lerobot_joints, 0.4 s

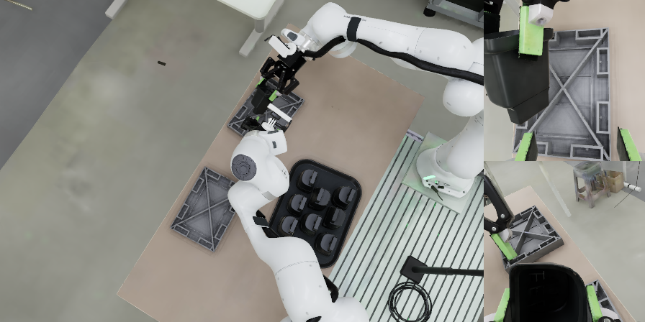R joints -11 18 11 -105 76 113 -99, 673 -212 209, 20 91 -36, 89 -32 -32, 63. L joints -10 31 -34 -84 -15 139 68, 613 -121 195, 10 -62 -78, -99 0 -13, 71. Camera 465 289 1528, 11 -19 -97, -86 -51 0
{"right_j1.pos": -11.4, "right_j2.pos": 18.4, "right_j3.pos": 10.8, "right_j4.pos": -105.0, "right_j5.pos": 76.4, "right_j6.pos": 112.7, "right_j7.pos": -99.1, "right_grip.pos": 71, "left_j1.pos": -9.7, "left_j2.pos": 30.8, "left_j3.pos": -33.5, "left_j4.pos": -84.4, "left_j5.pos": -14.9, "left_j6.pos": 139.2, "left_j7.pos": 68.3, "left_grip.pos": 81}

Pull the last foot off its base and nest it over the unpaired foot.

{"right_j1.pos": -18.0, "right_j2.pos": 15.2, "right_j3.pos": 14.0, "right_j4.pos": -124.4, "right_j5.pos": 104.5, "right_j6.pos": 96.8, "right_j7.pos": -111.0, "right_grip.pos": 25, "left_j1.pos": 4.5, "left_j2.pos": 35.6, "left_j3.pos": -43.6, "left_j4.pos": -81.4, "left_j5.pos": -38.3, "left_j6.pos": 124.9, "left_j7.pos": 70.9, "left_grip.pos": 80}
